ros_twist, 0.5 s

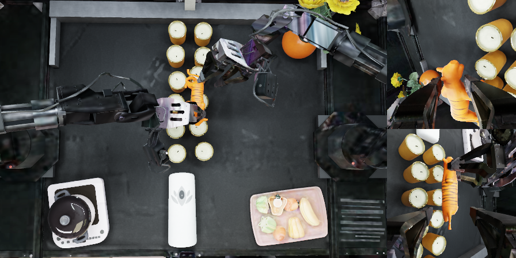R 149 -49 197, -43 64 -64, 0 70 71, 54. L 73 -15 174, 1 -72 -70, 10 69 -71, 28. Camera -9 6 856, 7 -3 -100, 0 -100 3

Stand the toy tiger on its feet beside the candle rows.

right_twist: {linear: {x: -0.020, y: 0.029, z: -0.031}, angular: {x: 0.00, y: 0.00, z: 0.00}}
right_gripper: {position: 0.055}
left_twist: {linear: {x: 0.000, y: 0.000, z: 0.000}, angular: {x: 0.00, y: 0.00, z: 0.00}}
left_gripper: {position: 0.000}
